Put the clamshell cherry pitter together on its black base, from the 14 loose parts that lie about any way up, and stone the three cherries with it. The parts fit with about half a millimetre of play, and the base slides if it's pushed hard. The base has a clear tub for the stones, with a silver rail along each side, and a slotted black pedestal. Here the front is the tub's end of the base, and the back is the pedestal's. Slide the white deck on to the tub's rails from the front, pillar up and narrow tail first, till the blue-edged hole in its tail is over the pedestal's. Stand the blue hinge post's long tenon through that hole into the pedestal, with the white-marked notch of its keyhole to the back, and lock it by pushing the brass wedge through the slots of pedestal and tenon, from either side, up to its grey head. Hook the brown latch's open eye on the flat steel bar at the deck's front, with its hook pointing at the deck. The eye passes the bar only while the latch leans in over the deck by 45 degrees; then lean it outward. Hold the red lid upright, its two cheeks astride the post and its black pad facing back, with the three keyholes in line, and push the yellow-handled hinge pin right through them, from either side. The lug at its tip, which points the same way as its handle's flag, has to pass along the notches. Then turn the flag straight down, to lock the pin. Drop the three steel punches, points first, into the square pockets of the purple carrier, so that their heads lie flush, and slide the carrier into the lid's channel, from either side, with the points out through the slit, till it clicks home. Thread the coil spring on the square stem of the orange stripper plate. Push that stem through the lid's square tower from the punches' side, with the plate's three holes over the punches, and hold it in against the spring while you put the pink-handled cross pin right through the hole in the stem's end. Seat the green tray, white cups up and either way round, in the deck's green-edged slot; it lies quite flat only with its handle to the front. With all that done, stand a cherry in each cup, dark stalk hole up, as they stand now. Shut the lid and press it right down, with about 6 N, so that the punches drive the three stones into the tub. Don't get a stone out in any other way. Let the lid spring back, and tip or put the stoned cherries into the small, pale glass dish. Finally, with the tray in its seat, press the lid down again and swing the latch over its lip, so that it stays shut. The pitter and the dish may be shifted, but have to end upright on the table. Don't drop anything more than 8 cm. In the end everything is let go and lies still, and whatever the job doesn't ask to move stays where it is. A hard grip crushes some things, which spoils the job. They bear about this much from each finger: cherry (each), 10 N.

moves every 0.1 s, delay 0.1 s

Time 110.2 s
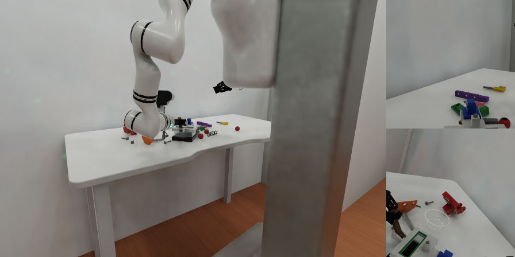C515 R527517497410543506488462592023e649455487 L488548459525519595597501474019e480484365

hold
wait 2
L499499495
L497498489
L495498484
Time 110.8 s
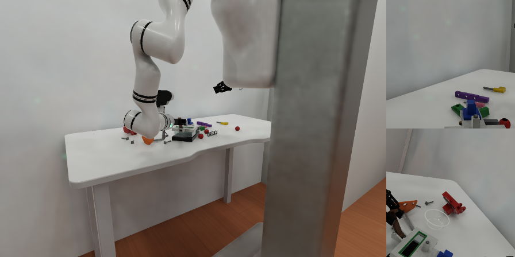C515 R527517497410543506488462592023e649455487 L487547457525518595597501474024e480483364

L495498484
L496499485
L499499491
L499500492
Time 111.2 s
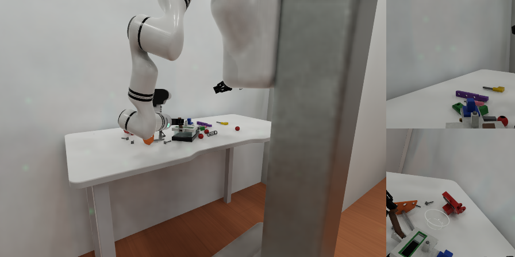C515 R527517497410543506488462592023e649455487 L486547453525518595597501474024e479482362

L499500492
L499500491
L499500491
L498499491
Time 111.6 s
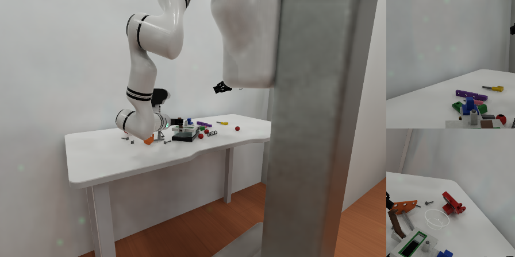C515 R527517497410543506488462592023e649455487 L485546451525518595597501474024e479482361

L499500492
L499501494
L500501497
L500501498
